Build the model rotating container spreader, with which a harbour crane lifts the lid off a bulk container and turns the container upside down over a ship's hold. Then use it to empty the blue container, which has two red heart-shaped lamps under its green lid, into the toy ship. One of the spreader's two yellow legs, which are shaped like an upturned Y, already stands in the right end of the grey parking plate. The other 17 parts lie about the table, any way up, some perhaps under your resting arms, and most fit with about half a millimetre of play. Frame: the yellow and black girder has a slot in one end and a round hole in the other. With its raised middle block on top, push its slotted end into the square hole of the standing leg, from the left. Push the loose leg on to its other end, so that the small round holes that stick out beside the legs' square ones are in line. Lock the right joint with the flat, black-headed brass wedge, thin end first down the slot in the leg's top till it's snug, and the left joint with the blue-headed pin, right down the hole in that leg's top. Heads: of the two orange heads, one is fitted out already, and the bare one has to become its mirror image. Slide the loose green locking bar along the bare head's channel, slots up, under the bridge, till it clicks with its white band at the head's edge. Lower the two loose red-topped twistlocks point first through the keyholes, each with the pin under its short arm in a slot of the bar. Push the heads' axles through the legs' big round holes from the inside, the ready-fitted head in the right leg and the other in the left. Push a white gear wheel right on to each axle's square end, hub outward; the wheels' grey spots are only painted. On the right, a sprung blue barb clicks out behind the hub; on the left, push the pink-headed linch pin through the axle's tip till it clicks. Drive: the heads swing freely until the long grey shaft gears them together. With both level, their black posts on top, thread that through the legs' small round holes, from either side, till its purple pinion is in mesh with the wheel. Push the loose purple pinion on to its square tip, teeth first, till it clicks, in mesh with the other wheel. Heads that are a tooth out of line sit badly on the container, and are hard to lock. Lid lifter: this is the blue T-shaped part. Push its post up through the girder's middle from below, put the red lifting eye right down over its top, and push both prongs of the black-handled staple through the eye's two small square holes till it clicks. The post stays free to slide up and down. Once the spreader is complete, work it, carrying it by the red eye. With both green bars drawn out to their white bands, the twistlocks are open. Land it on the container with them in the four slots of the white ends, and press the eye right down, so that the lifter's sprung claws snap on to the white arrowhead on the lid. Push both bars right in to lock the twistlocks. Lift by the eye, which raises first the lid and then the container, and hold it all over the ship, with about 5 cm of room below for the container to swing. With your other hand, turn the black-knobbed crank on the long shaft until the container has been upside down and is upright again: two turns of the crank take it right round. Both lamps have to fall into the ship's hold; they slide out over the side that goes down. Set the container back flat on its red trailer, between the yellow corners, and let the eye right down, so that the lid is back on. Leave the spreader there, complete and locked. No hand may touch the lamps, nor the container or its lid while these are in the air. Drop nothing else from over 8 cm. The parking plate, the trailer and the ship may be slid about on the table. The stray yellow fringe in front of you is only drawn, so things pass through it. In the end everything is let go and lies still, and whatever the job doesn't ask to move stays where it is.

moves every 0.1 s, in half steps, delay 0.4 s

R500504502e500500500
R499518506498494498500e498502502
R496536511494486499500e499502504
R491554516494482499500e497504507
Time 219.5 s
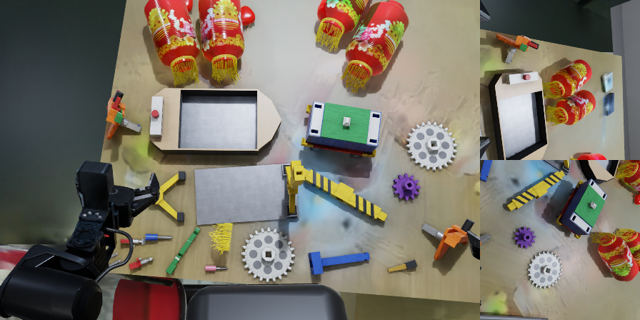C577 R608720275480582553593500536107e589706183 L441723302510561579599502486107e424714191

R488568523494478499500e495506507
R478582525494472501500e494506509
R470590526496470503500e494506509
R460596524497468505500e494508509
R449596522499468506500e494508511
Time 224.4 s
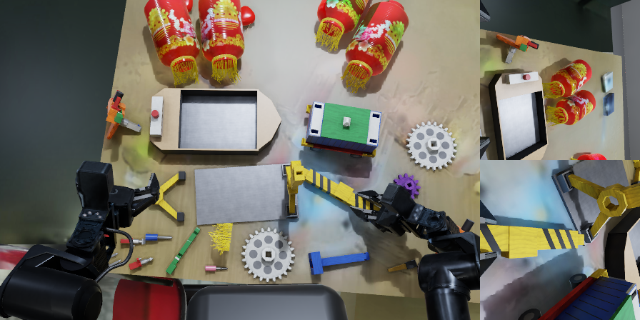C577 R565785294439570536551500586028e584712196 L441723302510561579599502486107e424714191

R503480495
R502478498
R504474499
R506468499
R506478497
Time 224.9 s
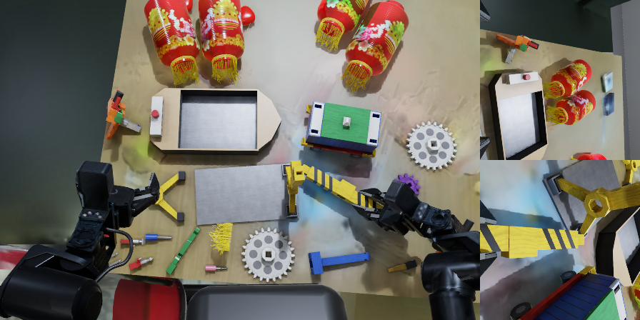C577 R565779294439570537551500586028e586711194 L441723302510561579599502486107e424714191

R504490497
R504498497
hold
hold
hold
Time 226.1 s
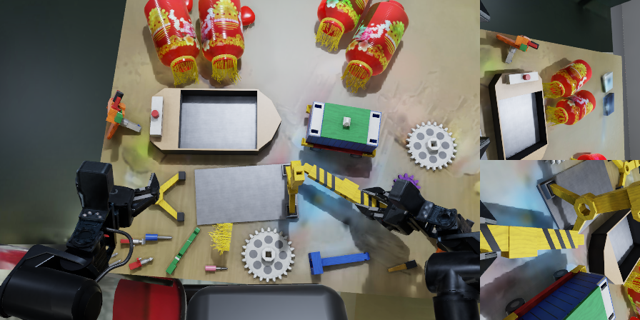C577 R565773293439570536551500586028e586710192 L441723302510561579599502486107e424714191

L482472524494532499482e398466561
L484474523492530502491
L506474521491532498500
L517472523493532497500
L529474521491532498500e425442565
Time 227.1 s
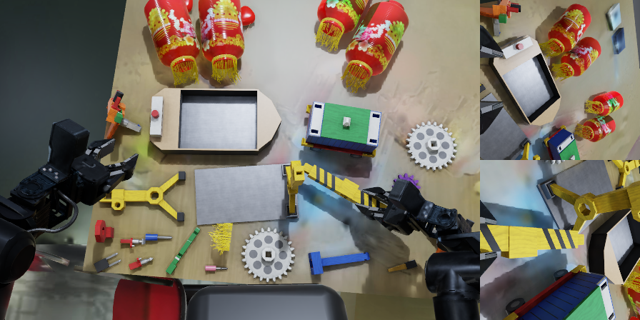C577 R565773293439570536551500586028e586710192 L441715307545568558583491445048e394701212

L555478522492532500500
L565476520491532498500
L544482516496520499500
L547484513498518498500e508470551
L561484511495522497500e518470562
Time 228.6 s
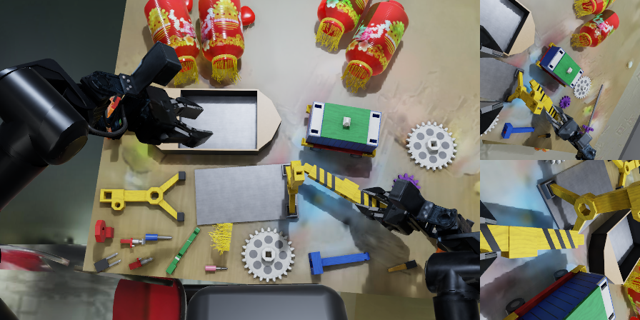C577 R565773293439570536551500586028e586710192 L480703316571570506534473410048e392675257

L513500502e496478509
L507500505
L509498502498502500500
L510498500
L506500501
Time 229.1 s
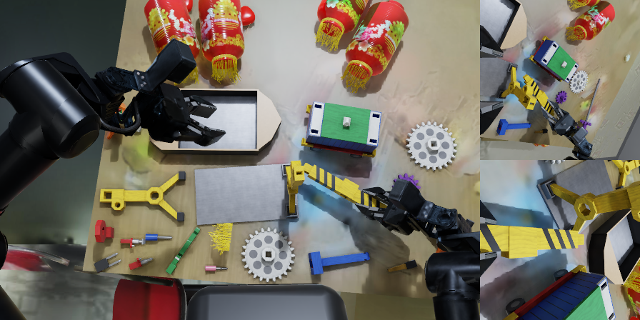C577 R565773293439570536551500586028e586710192 L485702316573569504531472409048e394674260

Le496492503
Le496490501
hold
hold
hold
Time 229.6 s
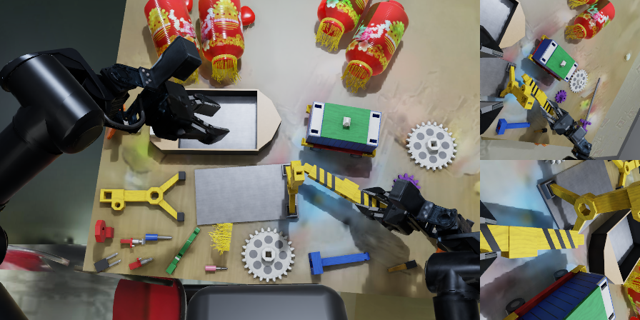C577 R565773293439570536551500586028e586710192 L486702316572569503530472409048e395672262

R492492514506496497490e501502506
R476470545521486492490e504504522
R448434590542474486490e506508544
R419398620560464482490e509508566
R391366629572454480490e512508581
R368342619581446478490e512502593
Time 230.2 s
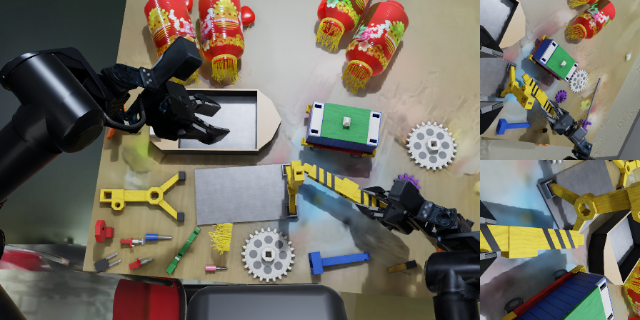C577 R564772295439570537549497587028e587710193 L487702316572569503530472409048e395671262

R354326596586442479490e513496599
R346330558584440480490e515490597
R352346523580440480490e514484593
R368372491570442482490e512480583
R393402476556448485490e510478571
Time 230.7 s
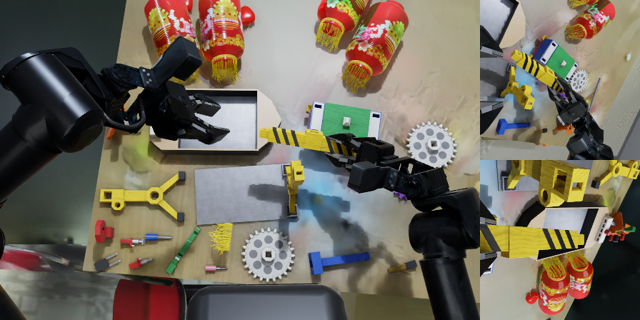C577 R540743321433555550511440579028e589711209 L487702316572569503530472409048e395671262

R423434472540460488490e509482555
R456462482525476493490e505488534
R482484493512490498490e503494514
R496494499
hold
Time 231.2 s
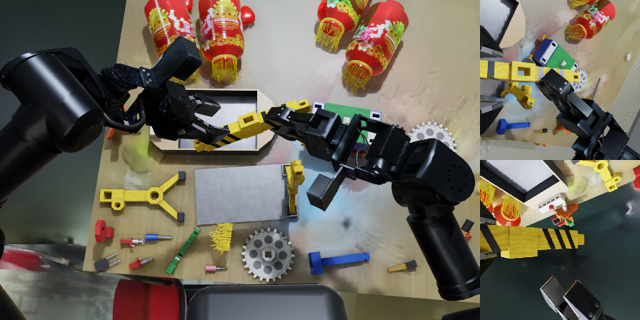C577 R508712322417537541472408527028e592707228 L487702316572569503530472409048e395671262

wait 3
L510510500
L518520501
L526526497
L526528497500498500500
L526526499
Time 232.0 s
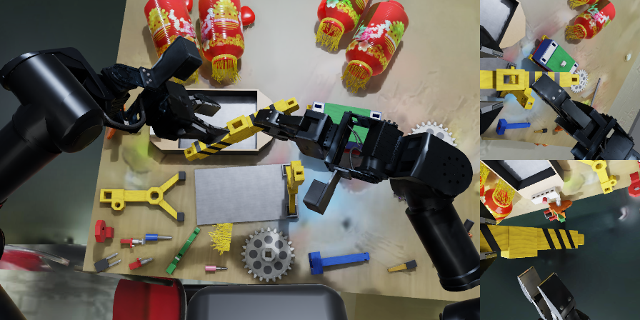C577 R504709320415536538468407517028e593706232 L487702317572569503531472409048e395672262

L524522497e509502506
L516514499e503494506
L508510498
L508508500
L512510500
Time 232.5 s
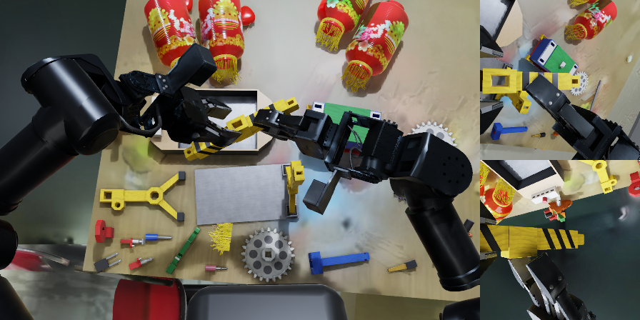C577 R504709320415536538468407517028e593706232 L492708317572569504532472409048e398675263

L512510500
L508508498
L508508498
L510510498
L510510498
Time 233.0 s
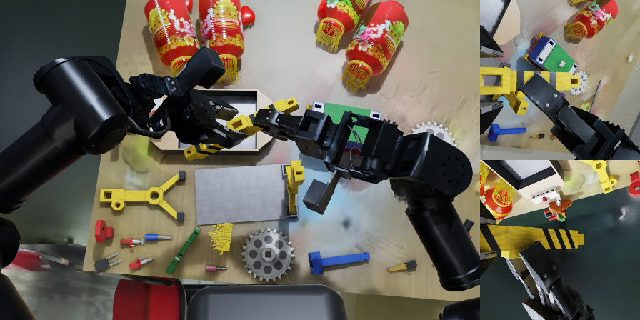C577 R504709320415536538468407517028e593706232 L495710317572569504532472409048e399675264

L506506499500502500460
L504502499500502500460
L504500499500500500463
L502500500500500500473
L502500500500500500473
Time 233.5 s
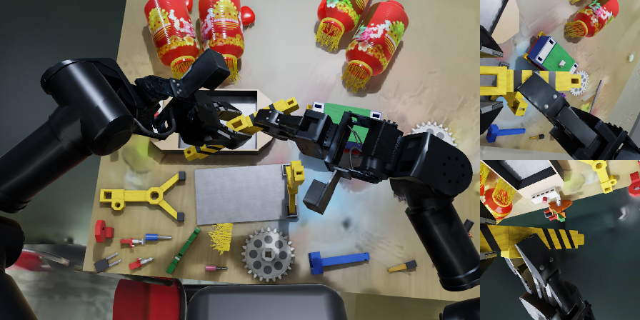C577 R504709320415536538468407517028e593706232 L496712317572569504531472409042e400676264

L502500502500500500473
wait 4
R498500500500500500516
R498500500500500500516
R498500500500500500514
R502502502498502500505
hold
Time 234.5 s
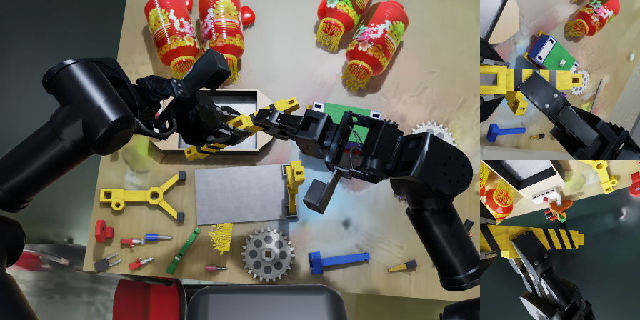C577 R504709320415536538468407517028e593706232 L497712317572569503531472409028e400676264

hold
R502504502
R508502498
R514498497
R518496497502500500500
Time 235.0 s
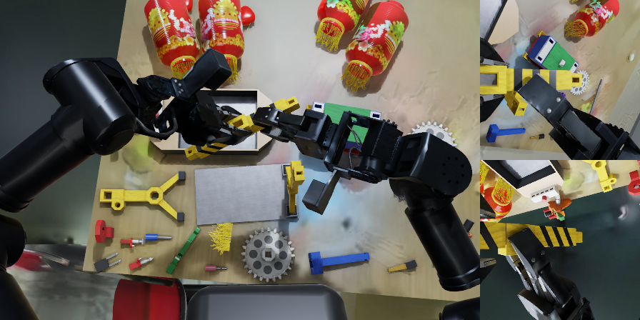C577 R504709320415536538469407517042e593706232 L497712317572569504531472409028e400676265

R518496497
R519496494
R519496492
R519496492
R517496495
R517498495
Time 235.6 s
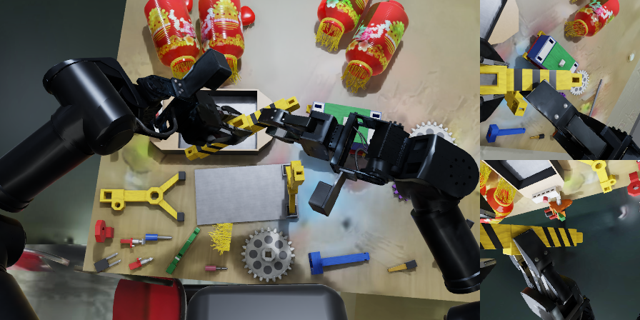C577 R506707319414535538469406517042e594705230 L497712317572569504531472409028e400676265

R515498495
R513500495
R511500496
R511498496
R509498496
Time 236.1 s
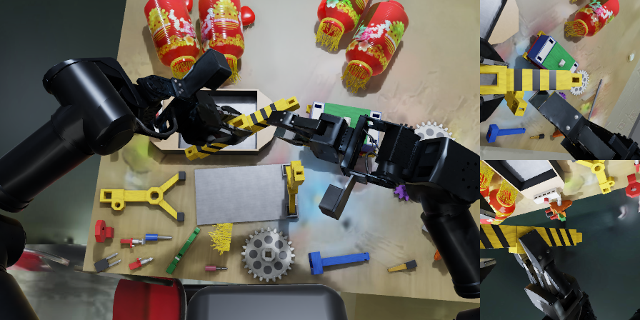C577 R510706318414535538469406517042e597704228 L497712317572569504531472409028e400676265

R510500498
R510500498
R510500498
R508500498
R507500497
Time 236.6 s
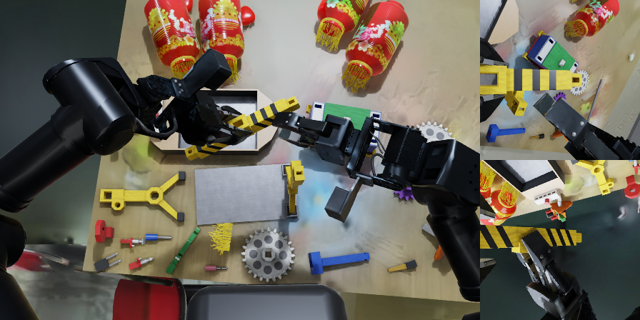C577 R512705317414535538469406517042e599703227 L497712317572569504531472409028e400676265

R507498497
R508500498
R508500498
R508500498
R508500498
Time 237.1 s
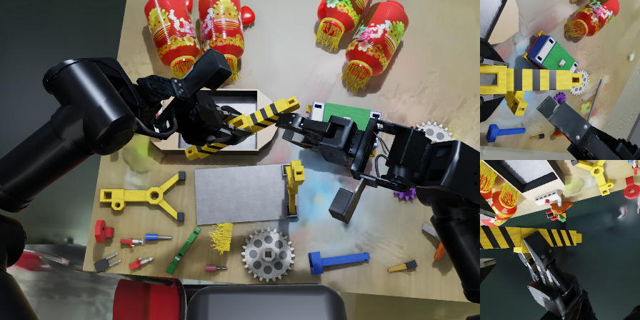C577 R514705316414535538469406517042e600703226 L497712317572569504531472409028e400676265

R508500498
R507498497
R507500497
R506502499
hold
